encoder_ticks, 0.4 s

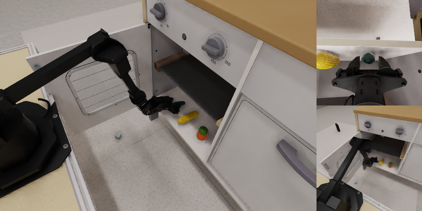R joints 7 80 -8 0 -43 0, 471 61 176, 86 11 -50, -13 99 1, 41. Camera 151 -314 742, 35 54 -76, 84 -54 0
2130,2958,1962,2042,1558,2053,41

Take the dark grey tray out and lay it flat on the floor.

2128,2922,2031,2039,1505,1961,41
